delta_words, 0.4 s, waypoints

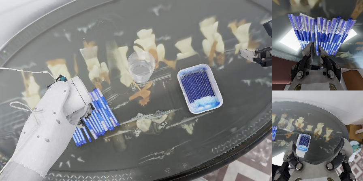R 328 757 366, -39 57 73, 88 -2 48, 126. L -172 999 205, -1 100 1, 84 0 54, 10. Camera 1029, 0 96 28, 100 0 0

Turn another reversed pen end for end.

L right 1 down 17 near 2 tipaway 0 close 1
